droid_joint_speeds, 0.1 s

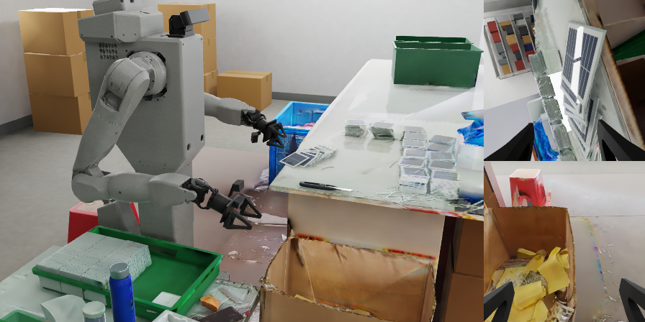R joints 30 -3 -4 126 -4 -26 0, 450 -257 11, 94 -2 -34, -2 -100 1, 89. L joints -55 39 32 -123 -58 -28 3, 365 405 70, 83 -44 -33, -21 30 -93, 54. Camera 912 -1659 753, -32 88 -34, 94 34 0

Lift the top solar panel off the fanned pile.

[0.00, 0.00, 0.00, 0.00, 0.00, 0.00, 0.00, 0.01, 0.11, -0.03, -0.11, 0.08, -0.06, 0.01, 0.00, 0.40]
